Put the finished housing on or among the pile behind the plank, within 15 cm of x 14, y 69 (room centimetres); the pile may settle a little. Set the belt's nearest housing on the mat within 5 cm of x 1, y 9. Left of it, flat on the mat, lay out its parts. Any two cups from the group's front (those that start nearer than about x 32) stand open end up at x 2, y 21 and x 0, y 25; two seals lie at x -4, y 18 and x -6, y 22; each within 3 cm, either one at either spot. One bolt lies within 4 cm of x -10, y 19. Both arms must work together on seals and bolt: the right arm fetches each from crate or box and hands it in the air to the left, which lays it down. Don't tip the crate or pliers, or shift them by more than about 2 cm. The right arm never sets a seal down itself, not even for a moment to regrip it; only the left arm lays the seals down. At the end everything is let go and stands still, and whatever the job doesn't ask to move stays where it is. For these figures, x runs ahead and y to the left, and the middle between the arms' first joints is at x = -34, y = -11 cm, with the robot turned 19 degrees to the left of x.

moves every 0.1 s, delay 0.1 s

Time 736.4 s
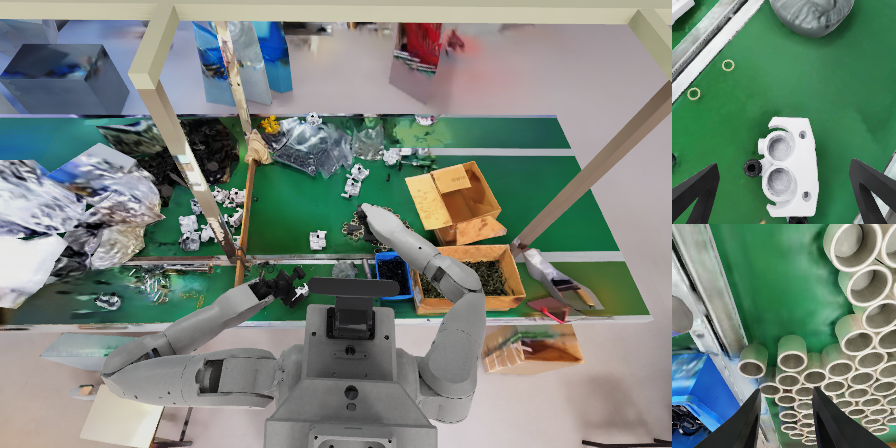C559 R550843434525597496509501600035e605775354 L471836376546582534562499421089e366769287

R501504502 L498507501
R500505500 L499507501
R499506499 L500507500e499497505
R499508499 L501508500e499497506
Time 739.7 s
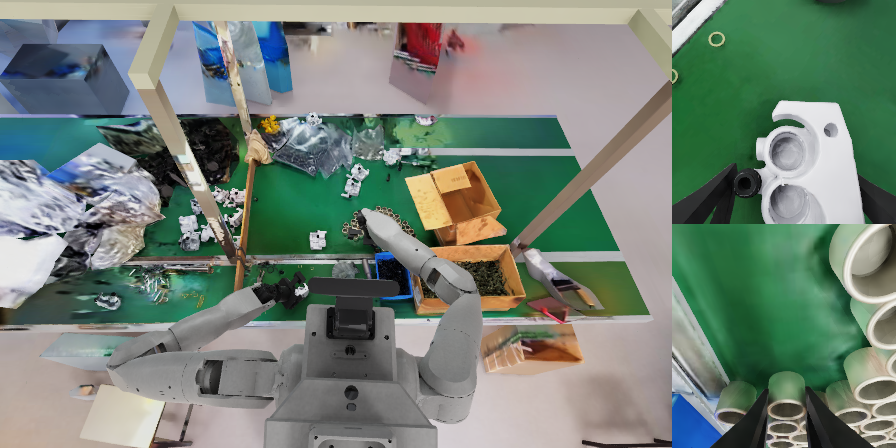C559 R551853435525597497510500599024e602778353 L470850377546582535562499421063e368771290

R500500500500500500494 L501501499500501500460
R500500500500500500494 L501500499500500500460
R500484500500500500504 L500485500
R500469500 L500469499
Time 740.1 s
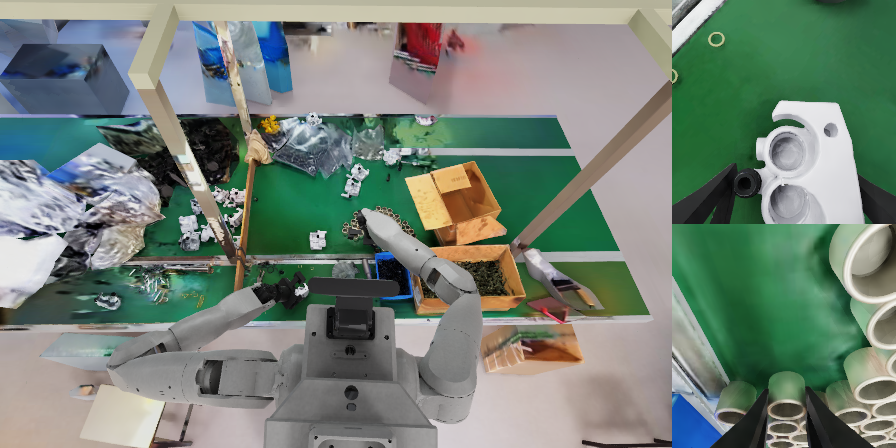C559 R551853434525597497510501599024e602777353 L470849377545582535562499421063e367769290

R498450501 L491452500
R500437507 L483442502
R491448502503498500500 L470457500
R480466495502494500500 L464474497501501503490
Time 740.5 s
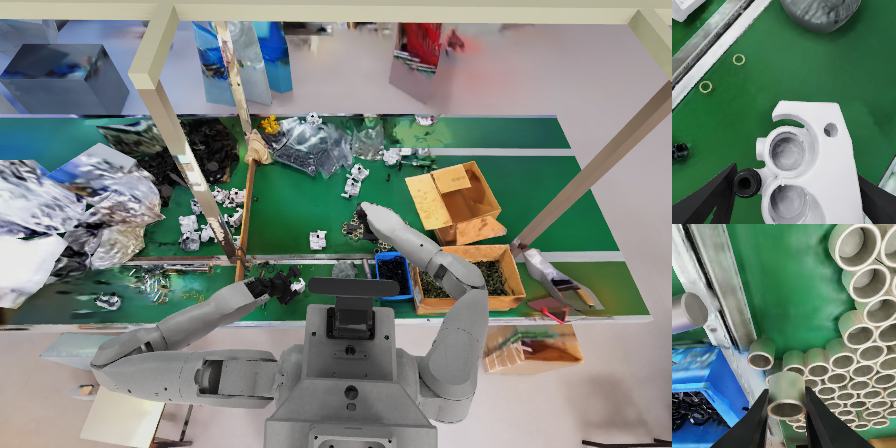C559 R549836433525597496509502600024e606771356 L466833377546582535562499422063e362759290

R473481486501492499500e500480512 L464484493
R478493484499494499500e499483510 L477489494
R476493488500495500500 L477487497
R472490494502494501500 L473488498500500500490
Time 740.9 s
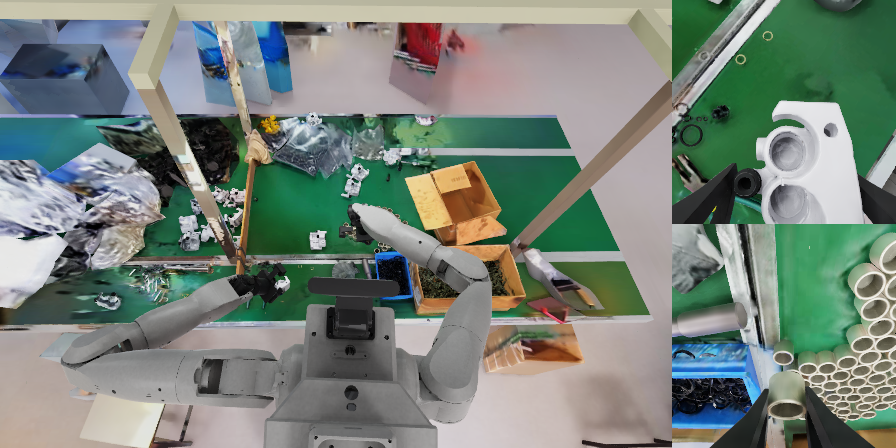C559 R540831427526597497501503600024e607765359 L453827376543583535562501421063e355741288

R466494487502493501500 L464488496
R473498487501494500500e491490509 L471492499
R472500485500494500500e490488511 L472492500
R472496487500494500500 L471492500501500500490
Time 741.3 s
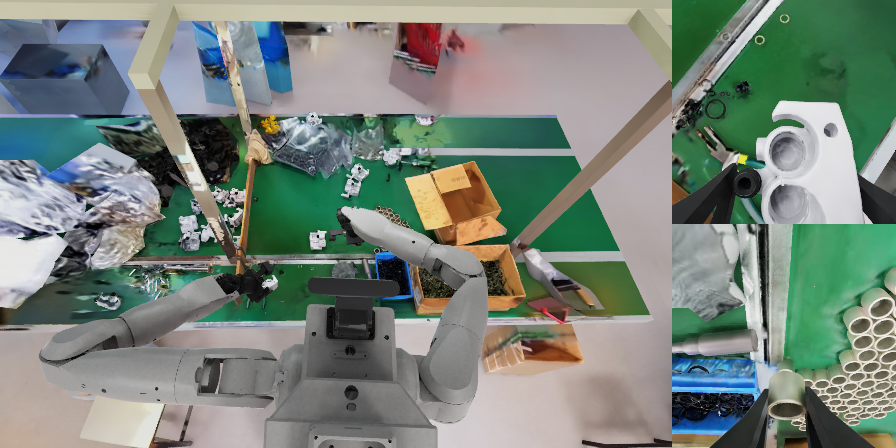C559 R529831423525597500492502600024e603763362 L442824375543583535562501421063e352726287

R467491490502493501500 L463492498
R474494491502494500500 L470495499
R472499487501494500500e486492509 L470496501500499502490
R471500485500493500500e484492509 L469496501
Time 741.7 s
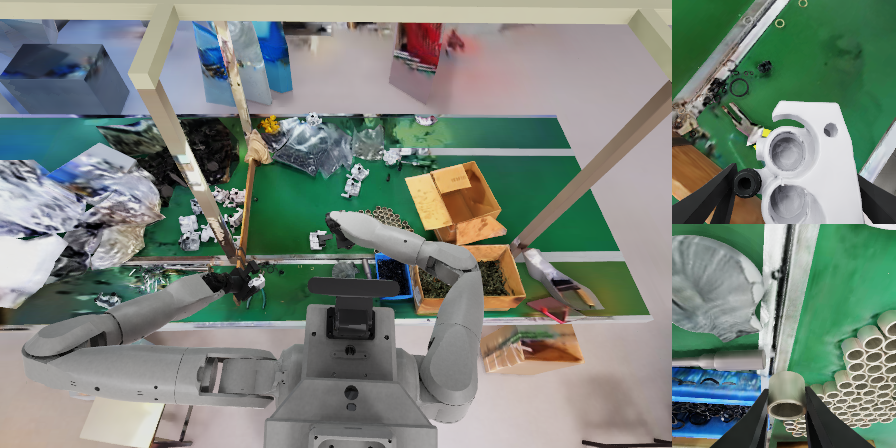C559 R519829419525597503484501599024e599761365 L430822375542584536562502422063e352713287

R467497484500492500500 L464495500
R473494491502494501500 L470496502
R472496488501494501500 L470496505501499502490
R470498485500493500500 L470496505
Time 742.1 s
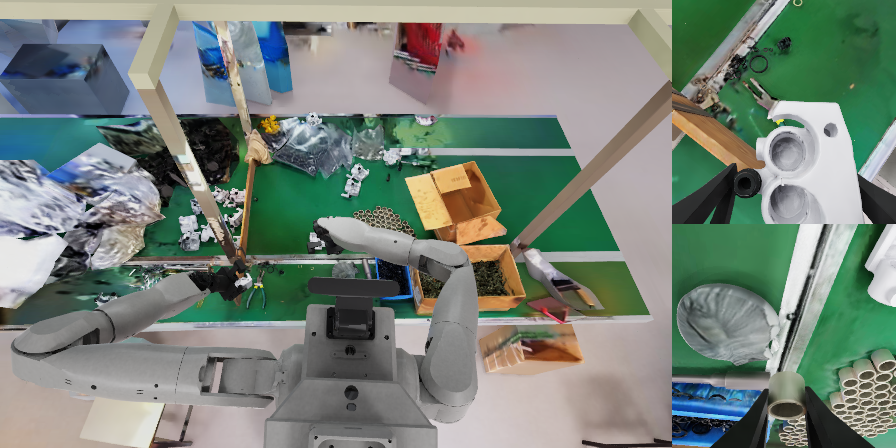C559 R508829413524597505475501597024e592760367 L418821376541584535562502422063e352705286

R467500483501492499500 L465498504500500501490
R474499487501494500500 L470498505
R473497486500494500500 L471497508e502488503
R472498485500493500500e480496505 L470496509e502490503
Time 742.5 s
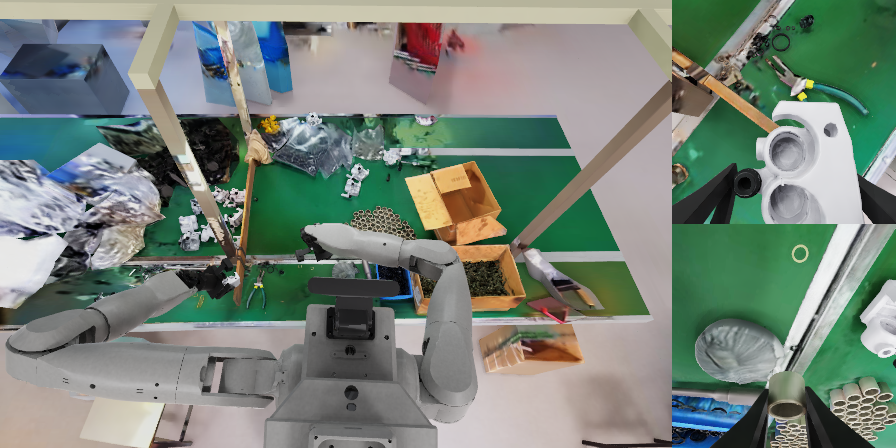C559 R498830408524597508467501594024e585761369 L406821377540585535562503422063e353700286

R467498484500492500500 L464499508500499501490
R473498488500494500500 L470500506
R472498487501494501500 L474499509
R471499487501493500500 L473498512
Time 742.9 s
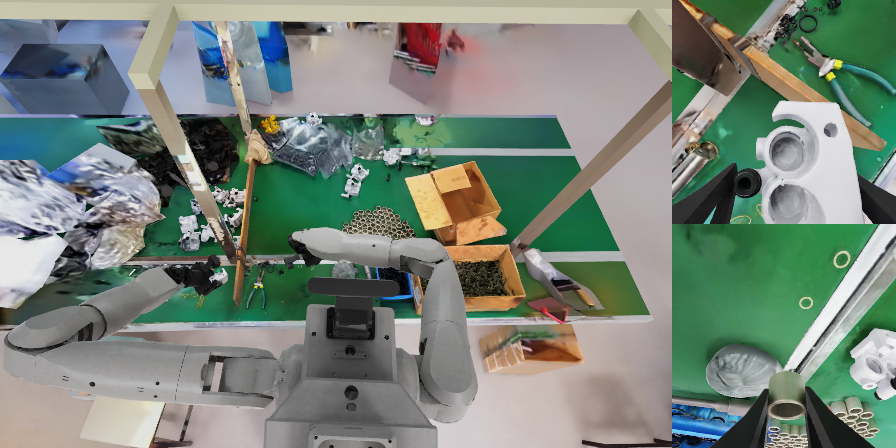C559 R487830402523597509459501591024e577760370 L395821380538585535563504422063e353698286

R468500484500492500500 L466499516501499500490
R475500487500494500500 L473499515502497501490
R473499486500494500500 L478499514
R471499485501493500500 L477500515500499499490
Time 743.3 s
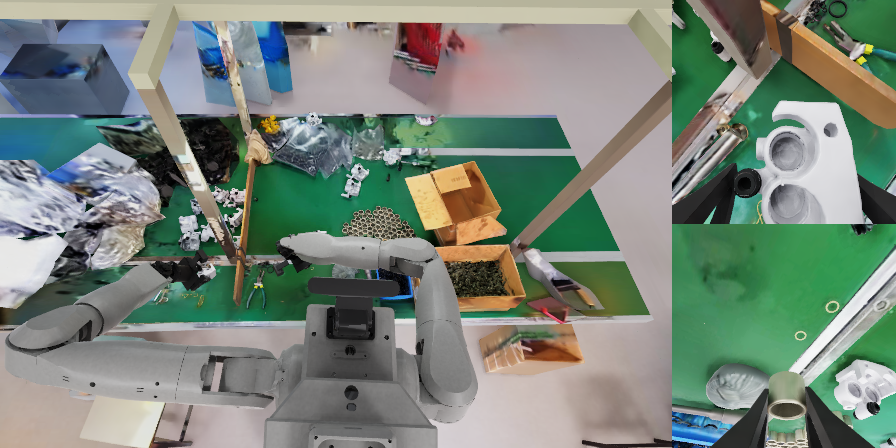C559 R477830397522597511451501587024e569761371 L383821384537585536565504424063e353700286

R467500484501492500500 L470501521
R474500486500494500500 L475501516
R474505485500494500500 L479501517501498500490
R475512487500493500500 L479501520501498499490
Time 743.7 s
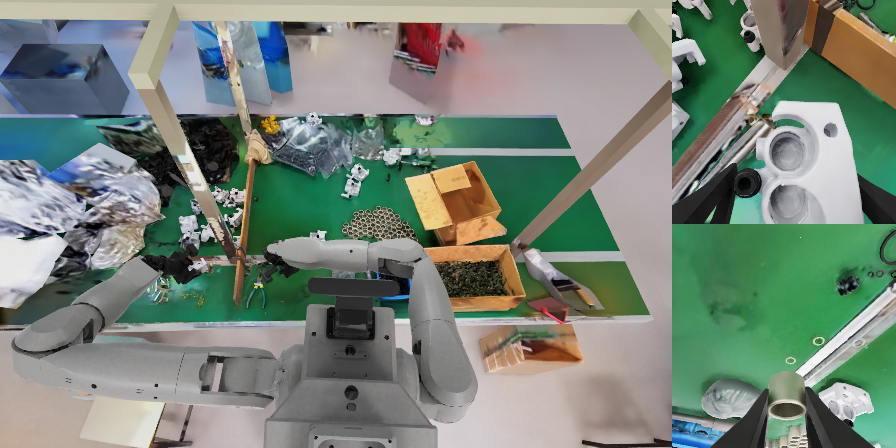C559 R465829392521597514443500582024e560762370 L373821390537586536566504425063e352706287

R473517486500493500500 L474501527501497499490
R479512486500495500500e482516489 L479501519
R488516491e489519488 L485501522
R496525496 L486500528501498499490
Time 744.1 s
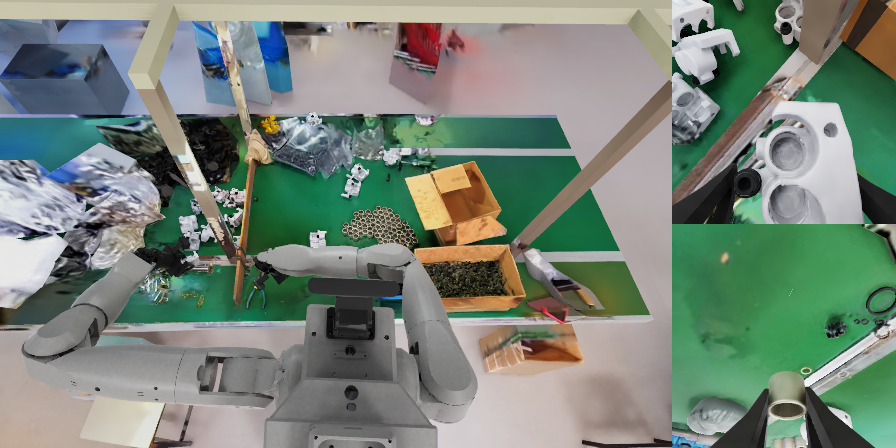C559 R458834389520597516437500578024e553765368 L364822398535586538568504427063e352714288

R501532500 L483499540503496499490
R502524500 L489500527502497498490
R500516498e498518488 L496501525
R498507498e499515490 L499500518
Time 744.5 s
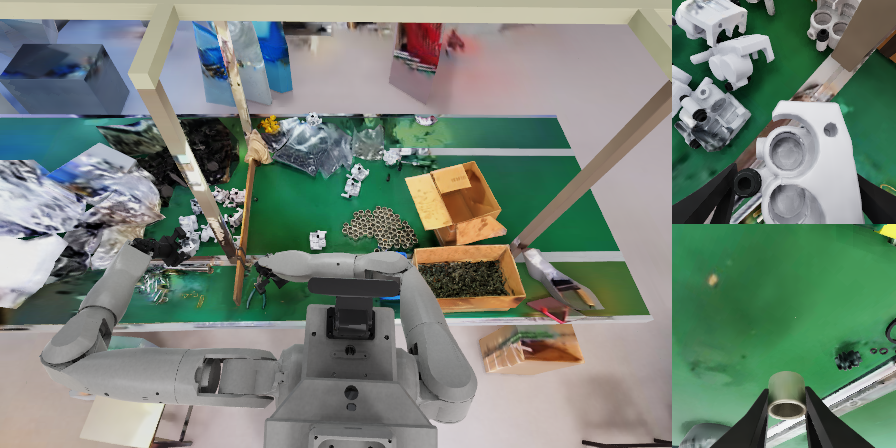C559 R458844388520597516437500578024e551772363 L359823408535586538569504428063e353730290

R498508499 L500496530503498499490
R501508496 L499496523502498499490
R501509500 L497494530502497499490
R500506500 L500495522
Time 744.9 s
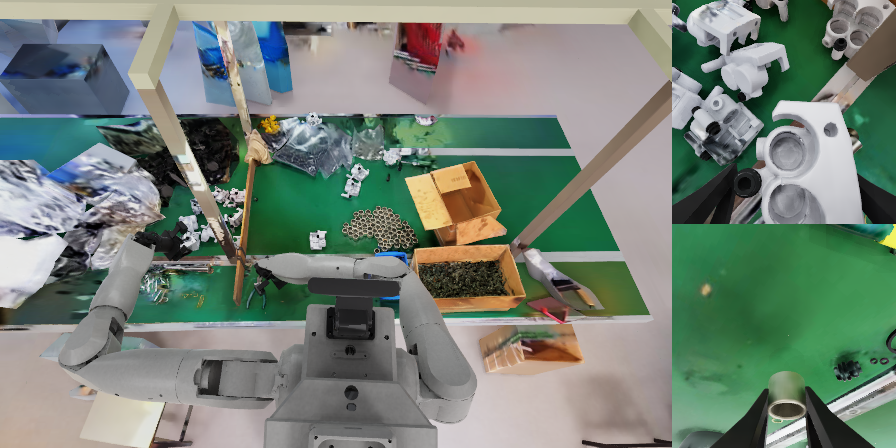C559 R457847388520597516437500578024e551776360 L358824415535586538570503429063e356741293

R500505500e499510492 L500495518
R500507499e499513490 L501496522
R500507498 L501496520
R502511498 L502495531503498500490
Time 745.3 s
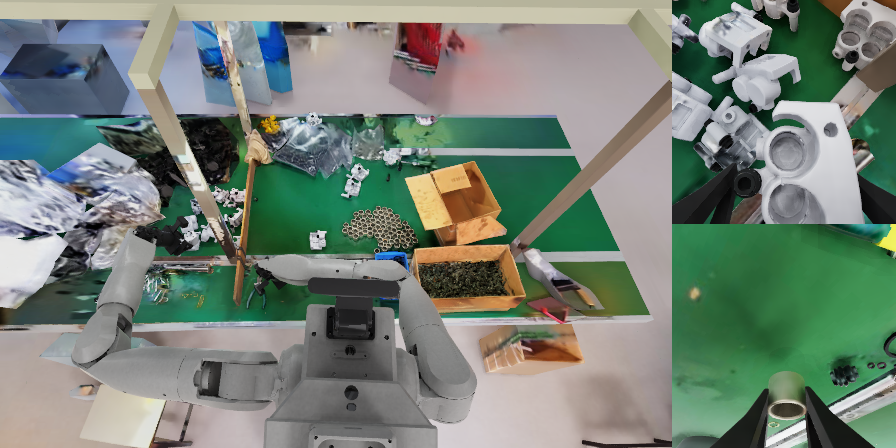C559 R456848389519597516437499578024e550779358 L357824421535586538571503429063e358748298

R501506500 L505497522
R500508500 L505496530502498499490
R500506500 L503498523
R500504500e499508494 L501497532
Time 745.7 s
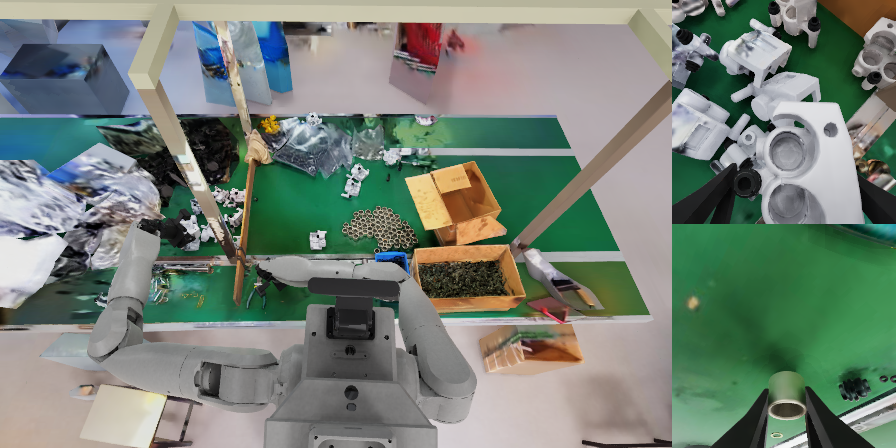C559 R457851388520597516438500578024e550781357 L358824430534585540572504431063e362754305

Re499507494 L504497535501499499490
R500501498 L504496539e521520537
R501501498 L507495536502498498490e520516533
L508495523502499497490
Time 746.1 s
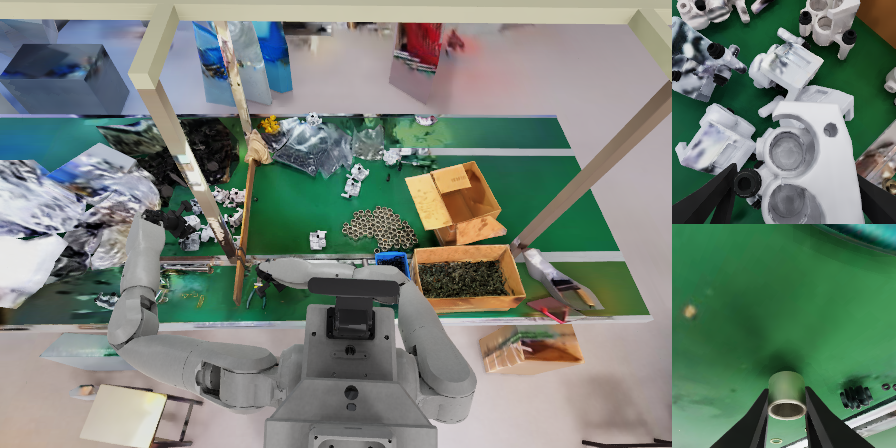C559 R456852388519597516437500578024e550783355 L357825440532586540573505432063e368760315

L506498517
L500499514501499500490
L499499516
L502498514
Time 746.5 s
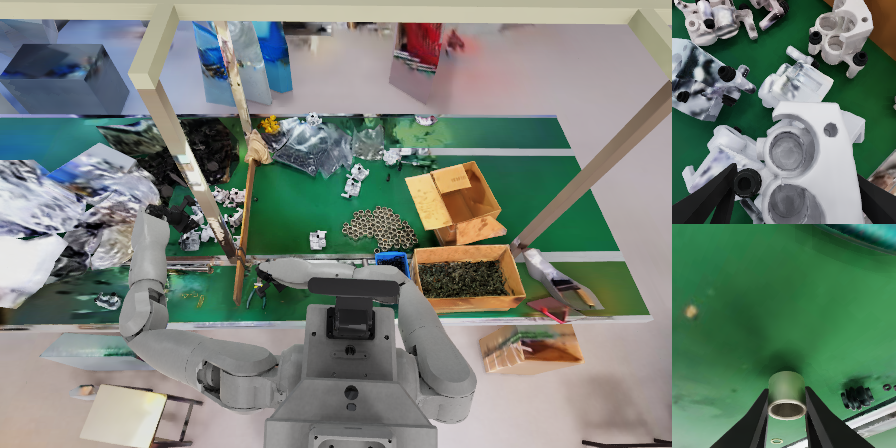C559 R457852388519597516437500578024e550783355 L358826446532585541574504433063e373763321

L505498513
L505499512
Re500504496 L504499512501499499490
Re499504496 L503498512
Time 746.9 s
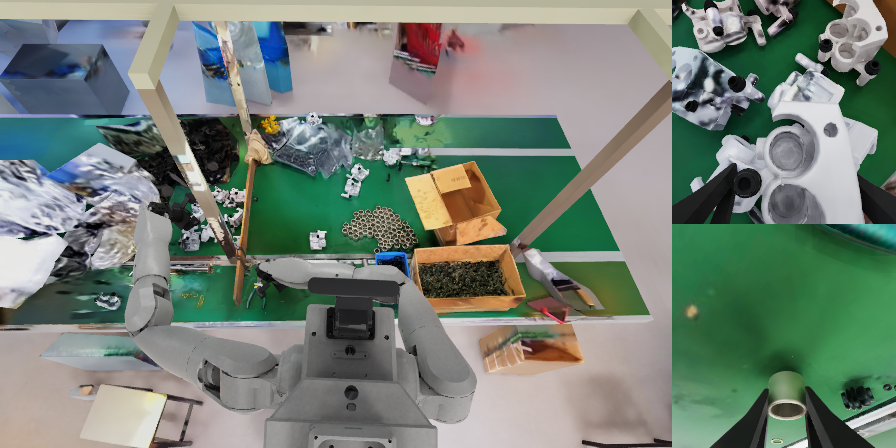C559 R457852388520597516437500578024e550783355 L358827449532585542575505433063e375764325

L503497509
R500502498 L503497506
L502497504
L502497503
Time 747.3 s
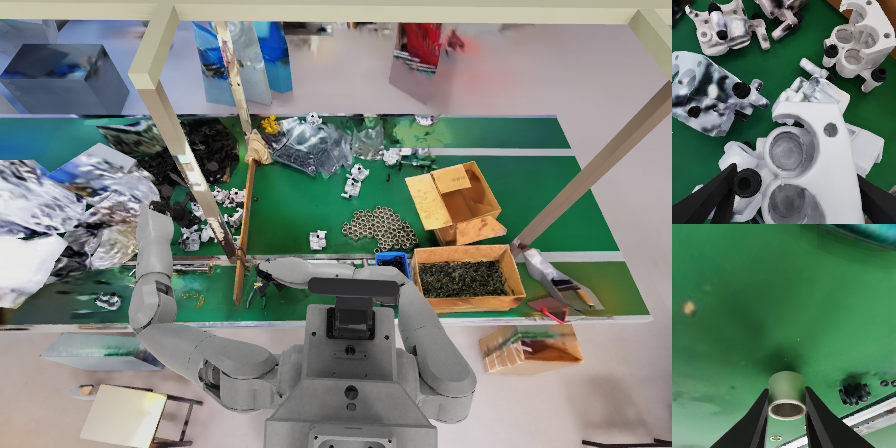C559 R457852388520597516437500578024e550784355 L359827451532585542575504434063e377764327

L502496503
L501496503
L502497503
L501497502
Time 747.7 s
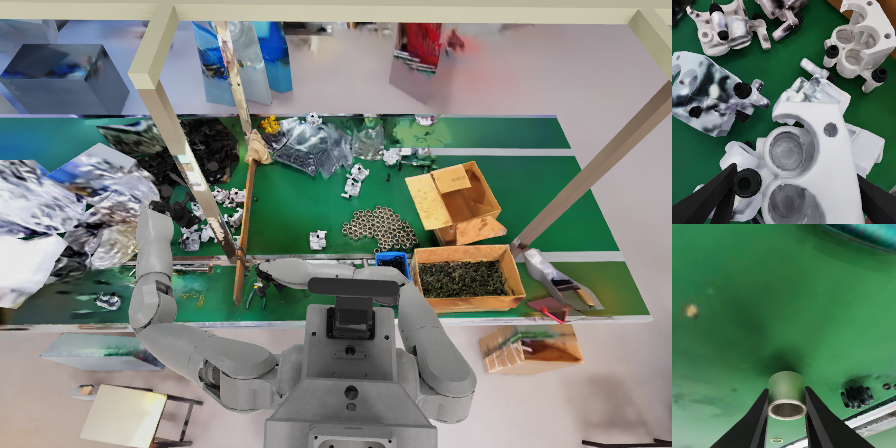C559 R457852388520597516437500578024e550784354 L359827451532585542575504434063e377764327

L501499501
hold
hold
R500500500500500500514
R500500500500500500513
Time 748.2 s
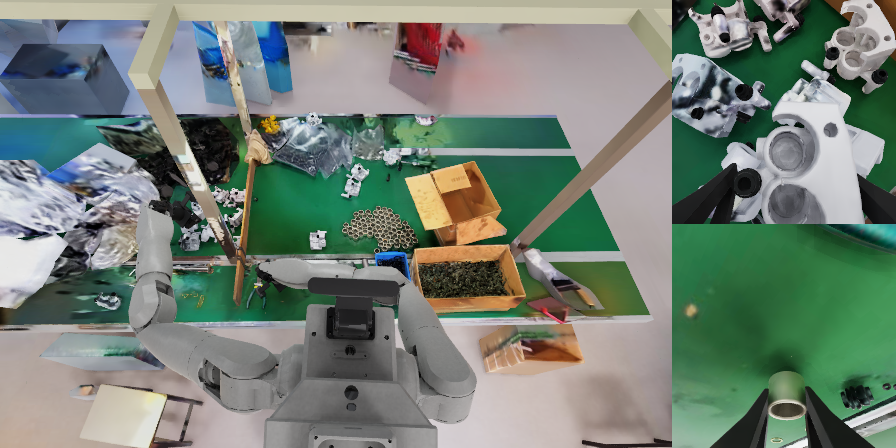C559 R457852388520597516437500578026e550784354 L359827452532585542575504434063e377764327

R500499500500500500509
hold
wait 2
R500485500
R500469500
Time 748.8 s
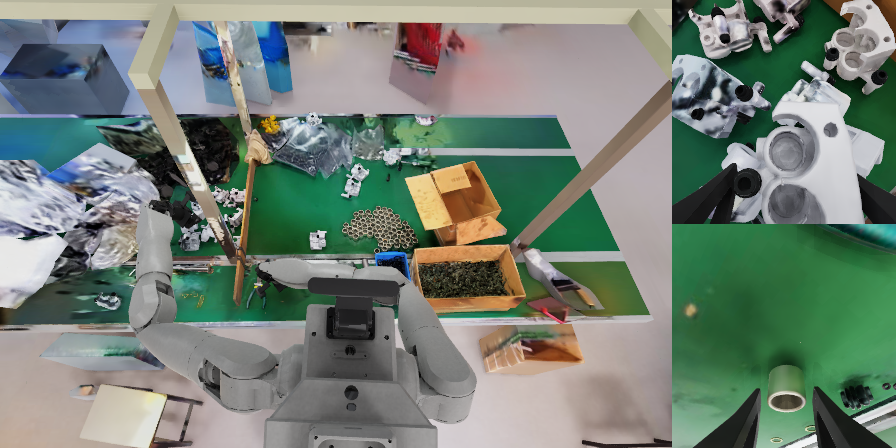C559 R457852388520597516437500578036e550784354 L359826452532585542575504434063e377764327

R502451504
R505440510
R518454514499500502500
R528472517496500503500
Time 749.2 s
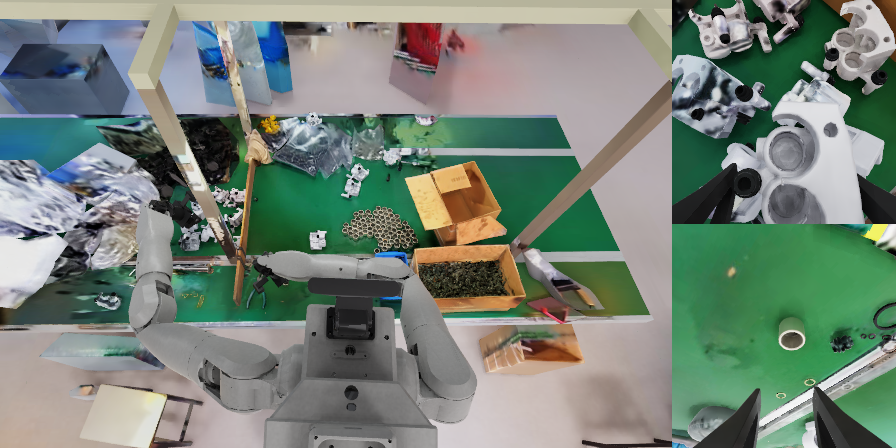C559 R457834388519597515436501577036e554777361 L359826452532585542575504434063e377764327

R537486516494501503500e540482516
R529497510496501501500e530481515
R528495515498501501500
R526493518498500503500
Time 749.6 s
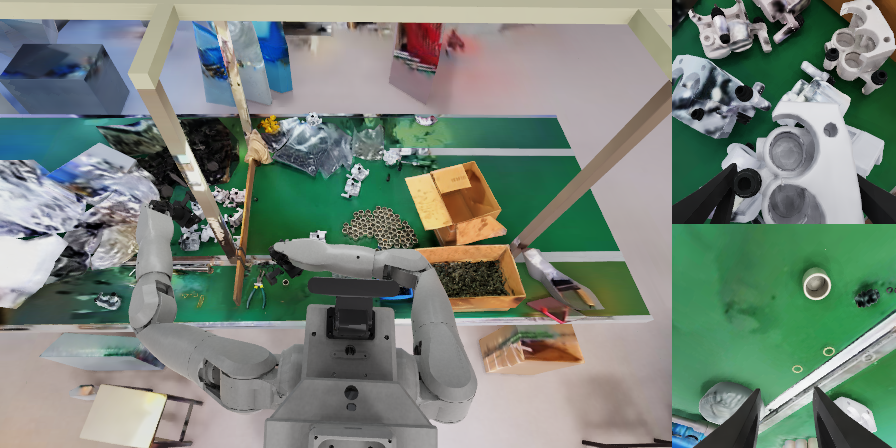C559 R469829392516598508437504577036e567771365 L359826452532585542575504434063e377764327

R534497514495500503500
R530503512496501501500e530486507
R531506511496501502500e530483507
R532499514496500502500
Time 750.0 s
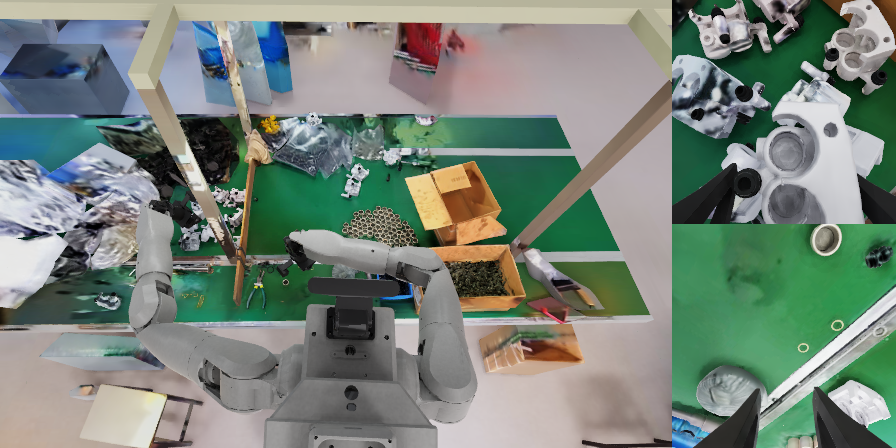C559 R480829396512599501437506577036e577769366 L359826452532585542575504434063e377764327

R533493520496500504500
R528499516497501502500
R530503512497501502500e526487502
R530503510495500503500e528485502
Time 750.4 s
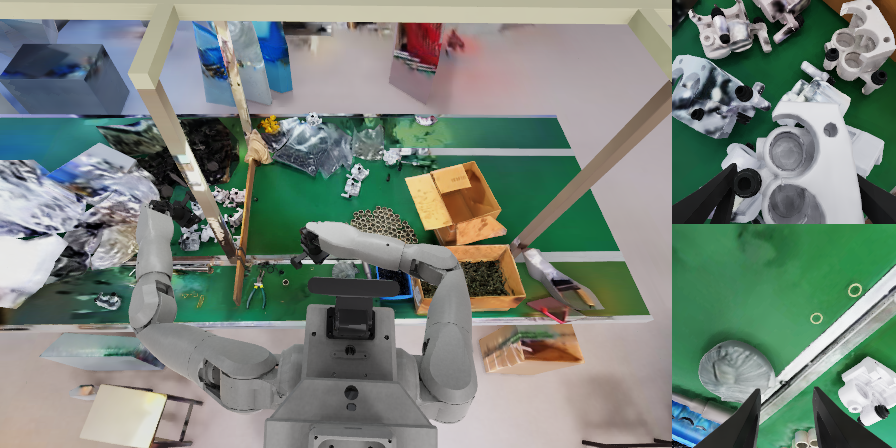C559 R489827402508600498436507577036e586766366 L359826452532585542575504434063e377764327

R537499515495500502500
R528496519
R529499516497501502500
R530501512495500503500
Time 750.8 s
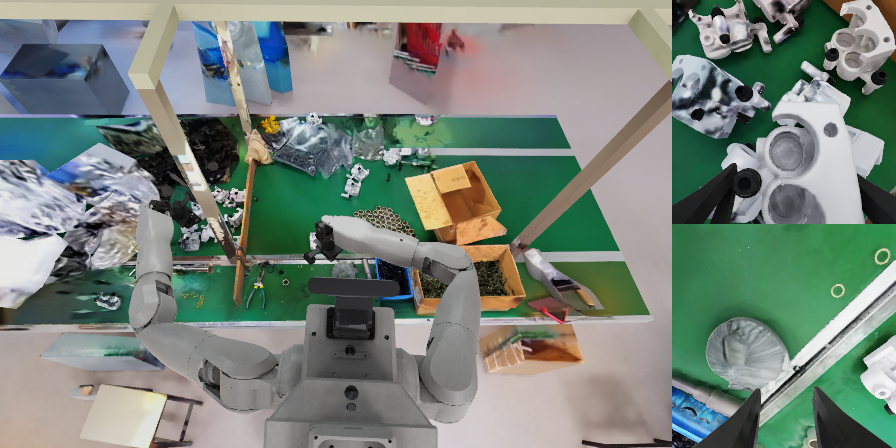C559 R501827406504600491436509576036e597762365 L359826452532585542575504434063e377764327

R535502513494500503500e526489496
R529503512496502502500e520487499
R531501515497502501500
R530497517496500503500
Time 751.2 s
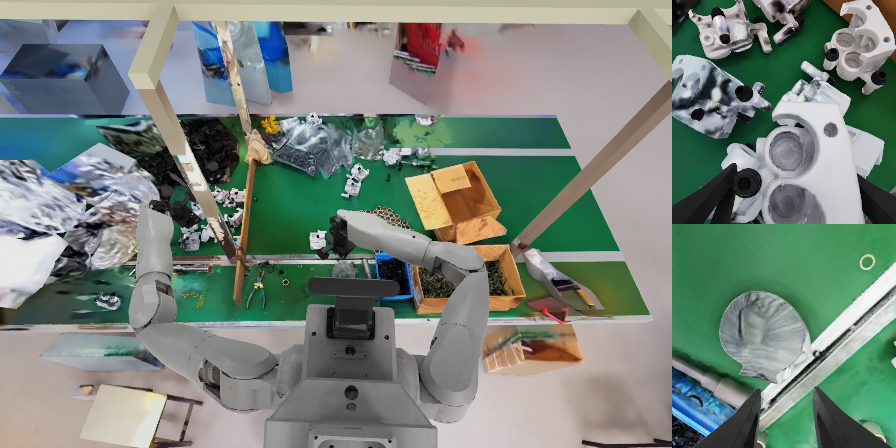C559 R513829408500599484435513575036e605759363 L359826452532585542575504434063e377764327

R534498516495500504500
R528501513497502502500
R531502512496502501500e515491497
R531502512495500502500e515489498
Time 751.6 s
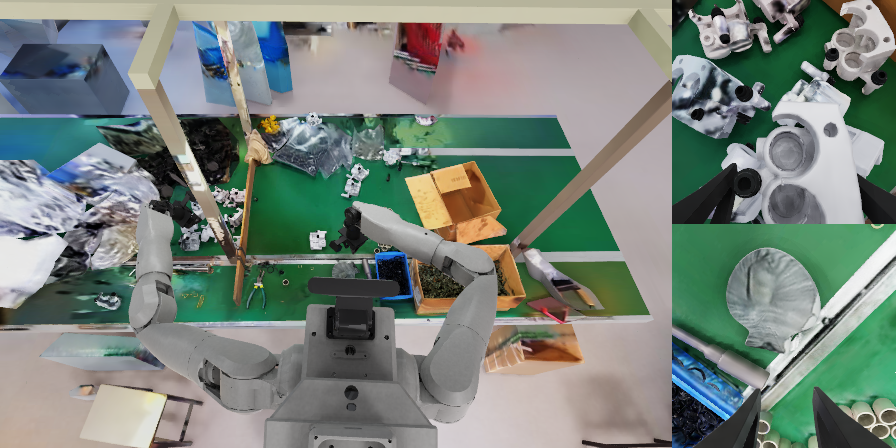C559 R523828414496598479434513574036e611757361 L359826452532585542575504434063e377764327

R535500516495500503500
R527497516497501502500
R530499514497502502500
R532500513495501502500
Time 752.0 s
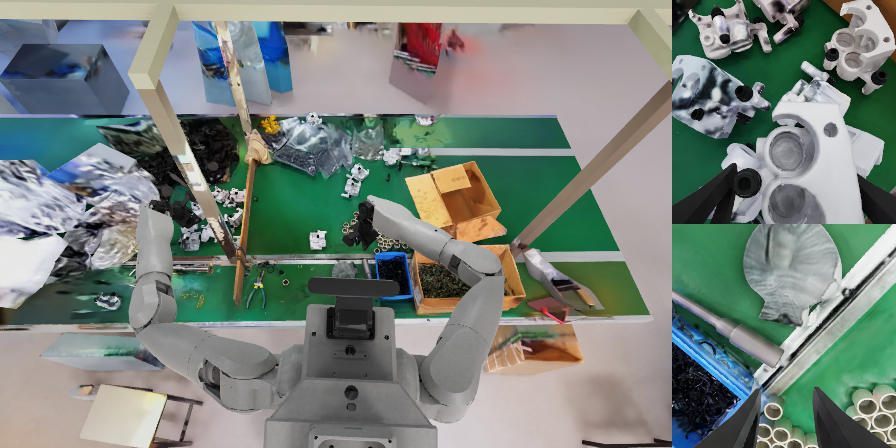C559 R534828418492596473433515573036e615755360 L359826452532585542575504434063e377764327

R535500514494500503500
R527501512496501502500e508491500
R525510511495501502500e503495501
R523514512495500502500
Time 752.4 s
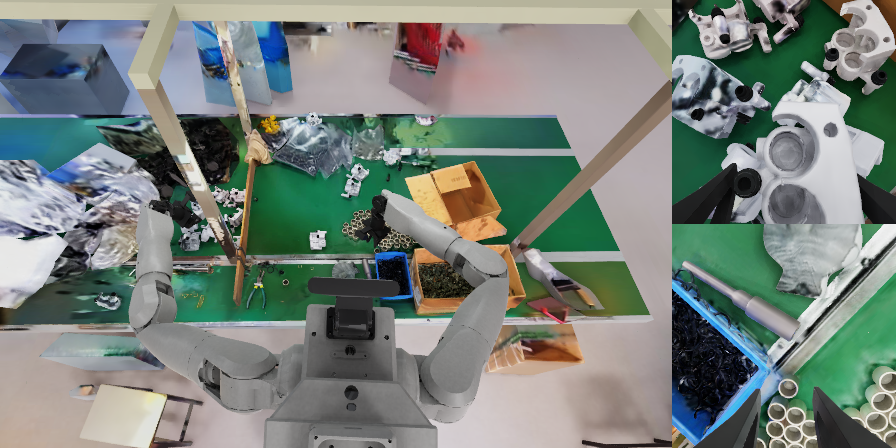C559 R545829422488593466432518572036e618754359 L359826452532585542575504434063e377764327

R519514514495501503500
R515514508495501503500
R507516504496500502500
R500515502497500501500
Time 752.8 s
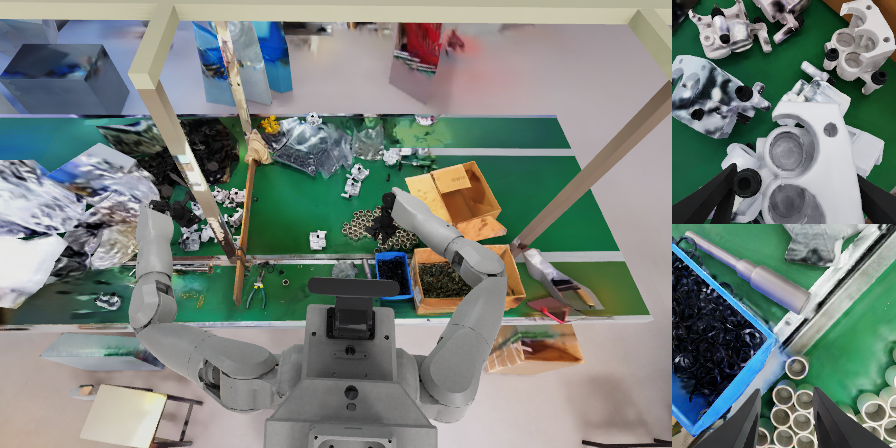C559 R553834426485591461432519571036e616755359 L359826452532585542575504434063e377764327

R496513501498500501500
R496511500498499502500
R498510500
R500509500498500501500e494500503
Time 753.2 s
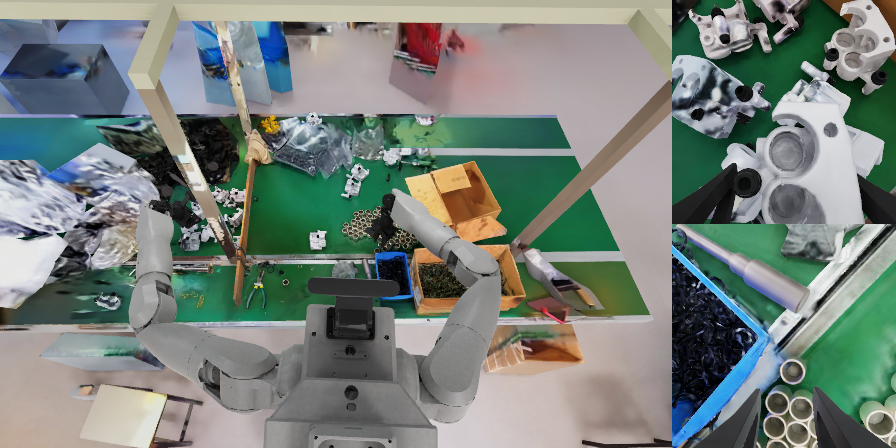C559 R553838427483589458431520570036e613757360 L359826452532585542575504434063e377764327

R499508500e494500503
R499508501
R497504503499501501500
R498502502
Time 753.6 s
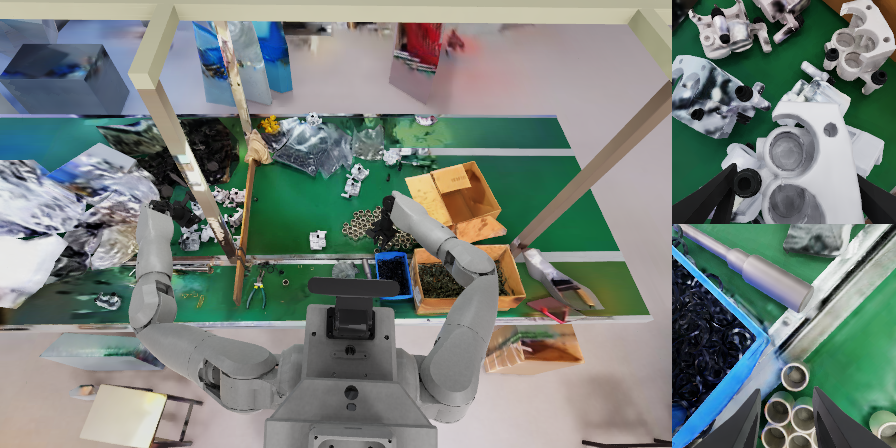C559 R553842427483588456431521569036e612758361 L359826452532585542575504434063e377764327

hold
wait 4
R499503498 L500502500
R498506498 L500504500
R498506498 L500505500
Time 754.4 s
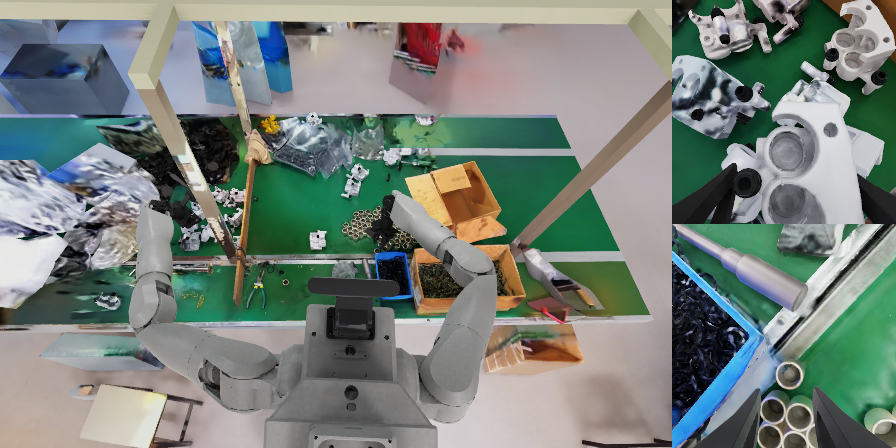C559 R553842427481588456432521570036e611759361 L359826452532585542575504434063e377764328

R498507498 L500507500
R499507498 L499507499
R500507498 L499507499
R501508498 L498507499
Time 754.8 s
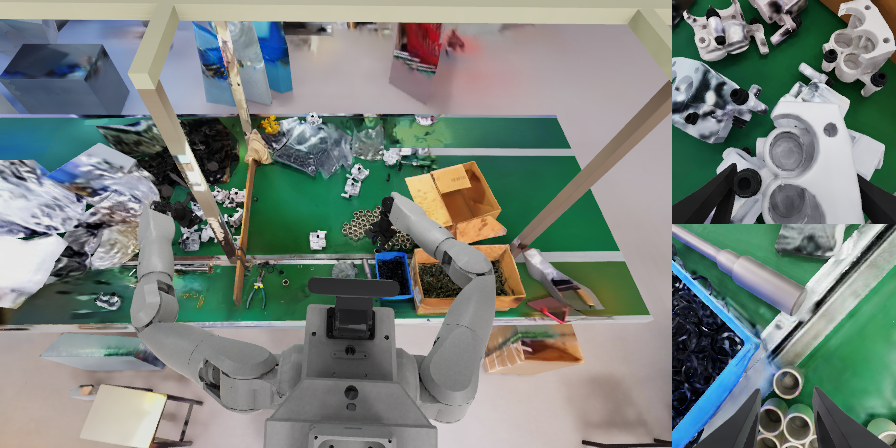C559 R552844426481588456431521570036e610760361 L360828452533584542575504434063e378765328

R501508498 L498508499
R501507498 L499507499
R500507498 L499507499
R500508499 L499508499
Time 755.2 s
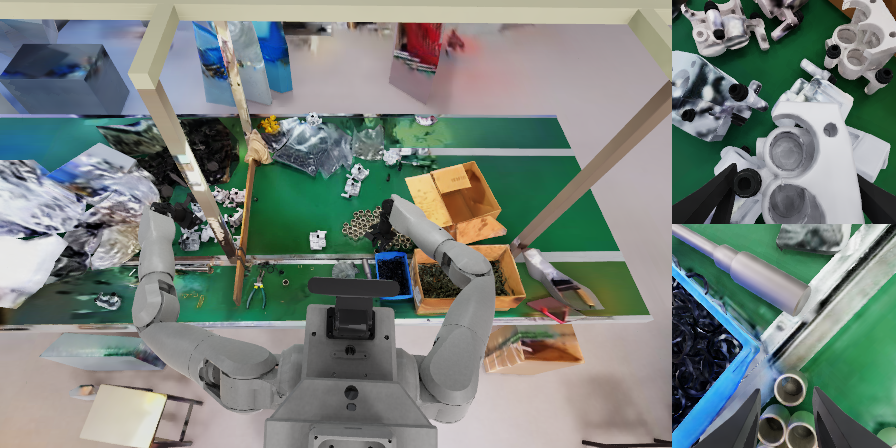C559 R552847425481588456431521570036e610761360 L359830452533584543575504434063e378765329

R501507499 L499508499
R500508499 L499508499
R500508499 L499509499
R500500500 L500500500500500500490
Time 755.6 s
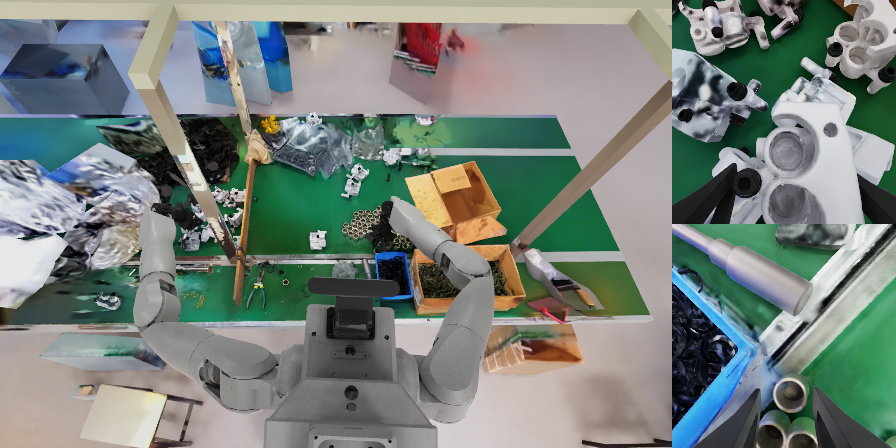C559 R552849425481588456431521570036e609762360 L359831452533584543575504434063e379766329

R500500500 L500500500
L499502499
L499502499
L499502499
R501503501 L499502499
R501506501 L499501499
R501505501
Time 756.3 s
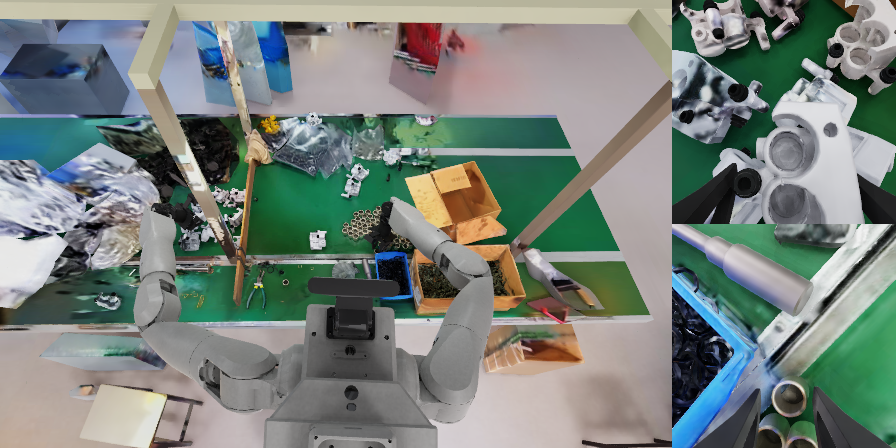C559 R552850425481588456431521570036e609762360 L359831452533584543575504434063e379766329

R499506500
R499507499
R499506499
R500503499
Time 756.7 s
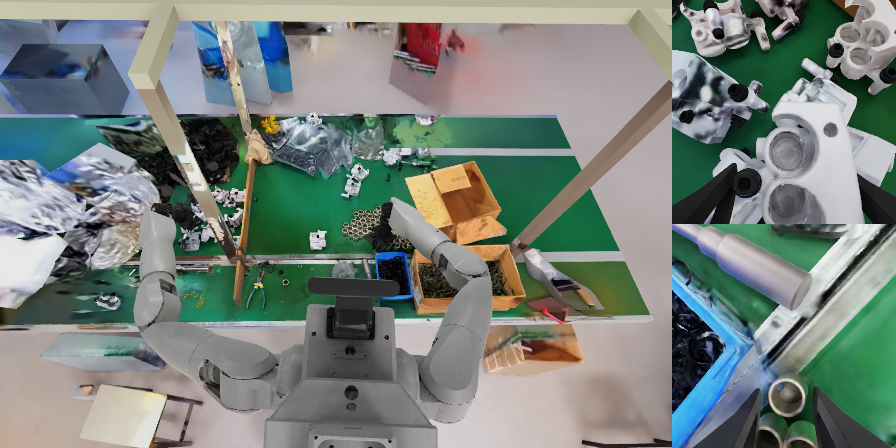C559 R552852425481588456432520570036e608763360 L359831452533584543575504434063e379766329

hold
hold
hold
R499501501501500500481 L500501500500500500523
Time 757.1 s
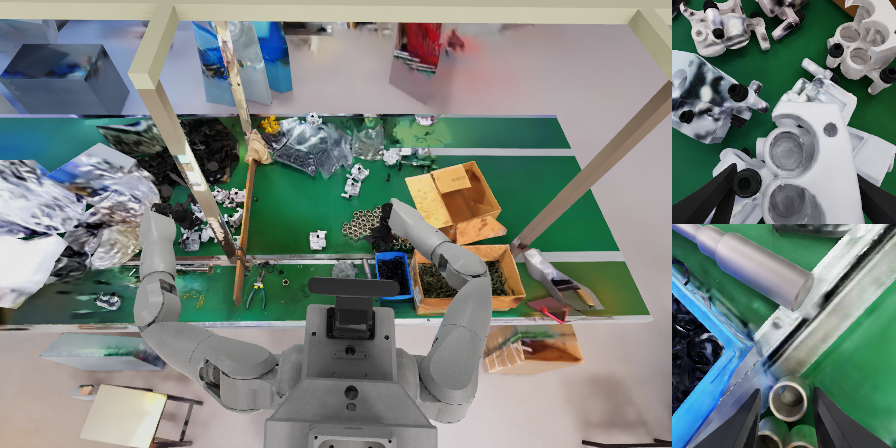C559 R553853425481588456432521570036e608763360 L359831452533584543575505434063e379766329

R499500500501500500481 L500501500500500500523
R500500500500500499491 L500500500500500500521
R501500500500500499493
R500500500500500500493
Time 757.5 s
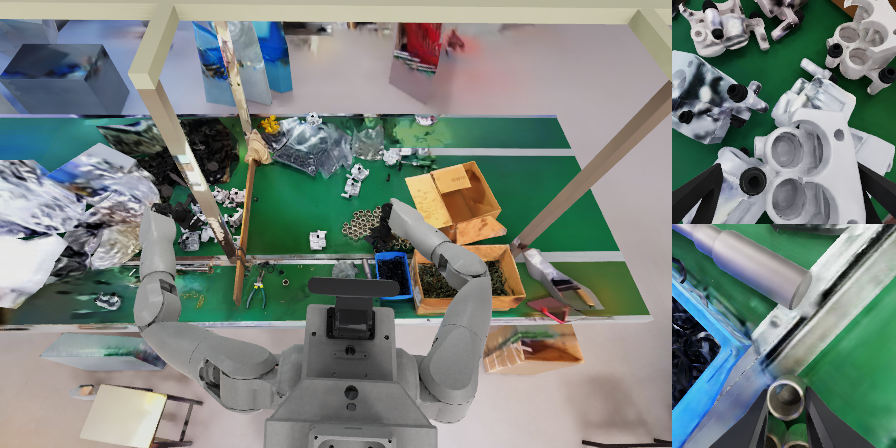C559 R552853425481588456431520570025e608763360 L359831452533584543575504434084e379766329

R499500499500500500493
hold
R499489502 L495489494
R498478504 L491477487
R497468506501499500490 L483461479
R498462511 L475455472
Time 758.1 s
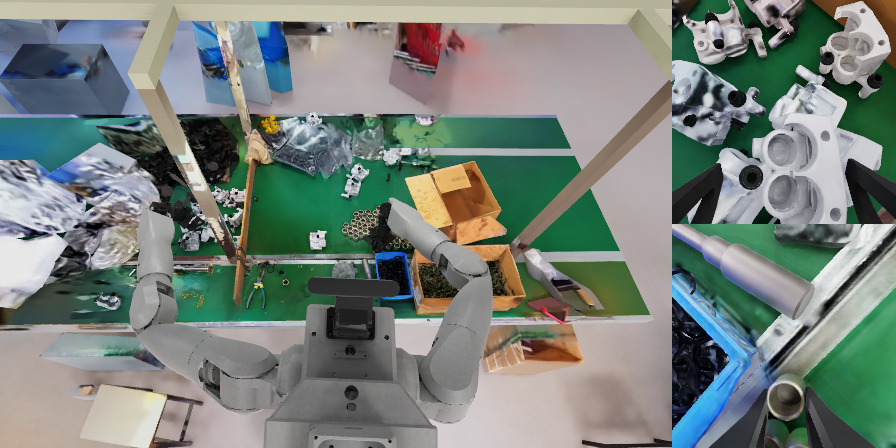C559 R551850424483588455431521569025e609762360 L360826451534583544575504433084e376764325

R495459510 L479467465499503503500
R491459507 L489483460498506505500
R489464503 L497495460497507505500
R480475496 L502505460497509505500
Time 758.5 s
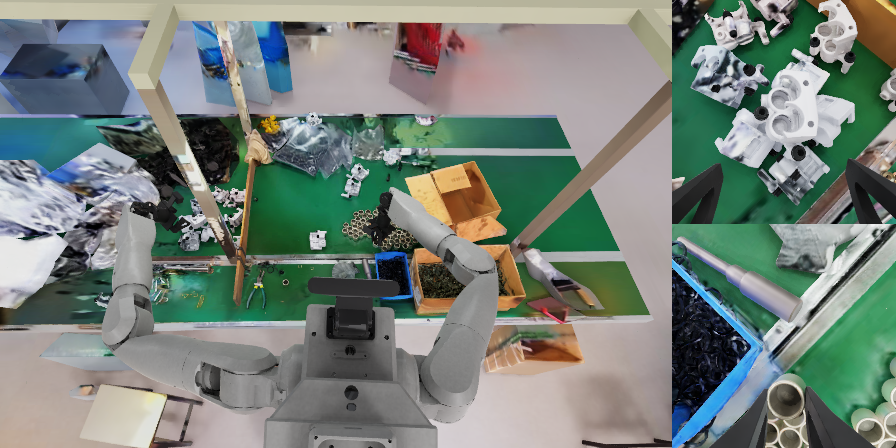C559 R549835427483588456431521569025e611756362 L353813439533584542572507431084e365755313

R472485490 L503507460497510505500
R466490485 L503507459497509506500
R464495483501500501490 L502506459497509506500
R462498482 L504505459497510506500
